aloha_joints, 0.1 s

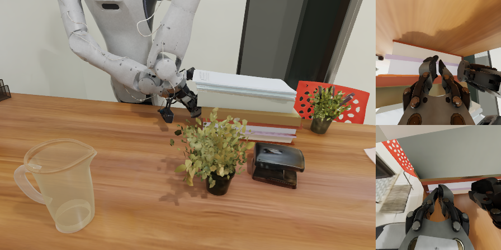R joints -52 -109 -12 -51 -54 0 -5, 150 395 57, 3 96 -27, 100 -3 1, 0. L joints -22 -66 74 -105 -9 7 -55, 236 387 51, -27 52 -81, -86 -52 -5, 0. Camera 1110 466 498, -86 -12 -50, -16 99 4
[-0.392, -1.147, 1.290, -1.833, -0.162, 0.123, -0.954, 0.00, -0.913, -1.896, -0.211, -0.885, -0.950, -0.001, -0.092, 0.00]

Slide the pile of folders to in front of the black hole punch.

[-0.392, -1.145, 1.306, -1.824, -0.153, 0.132, -0.957, 0.00, -0.926, -1.909, -0.183, -0.874, -0.976, -0.013, -0.082, 0.00]
